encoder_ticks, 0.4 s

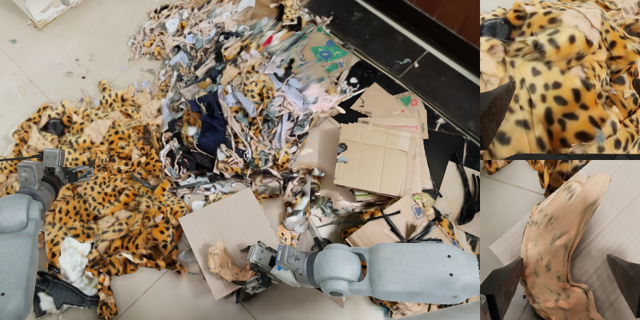R joints -41 47 -54 105 39 -21 8, 259 58 124, 26 64 -72, 88 -47 -10, 78. L joints 40 -41 6 -58 -45 17 19, 623 429 158, 70 -20 -69, -28 -96 0, 101. Camera 119 82 1181, 37 -8 -93, -20 -98 0
1580,2586,1434,3239,2497,1805,2142,78,2505,1585,2111,1383,1537,2238,2265,101

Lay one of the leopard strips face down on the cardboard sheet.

1578,2597,1425,3211,2482,1820,2138,63,2482,1565,2123,1436,1552,2219,2286,101
